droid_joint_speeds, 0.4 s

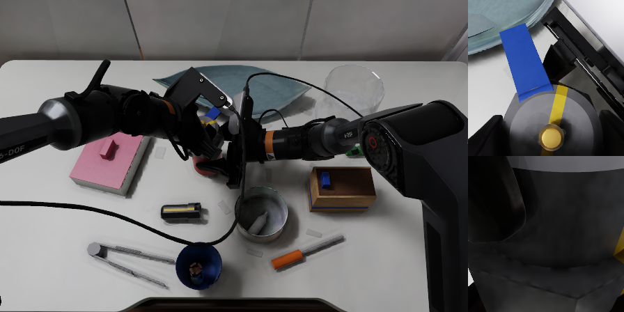R joints 20 136 -69 -75 -57 26, 366 32 57, 12 92 -37, 99 -12 0, 62. L joints -33 107 -65 -17 20 26, 366 32 139, 40 -39 -83, -70 -71 0, 56. Camera 0 -28 706, 48 0 -88, 1 -100 0

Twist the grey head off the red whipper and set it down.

[0.00, 0.00, 0.00, -0.02, 0.02, 0.02, 0.48, 0.00, -0.11, -0.15, 0.12, 0.28, -0.08, 0.54]
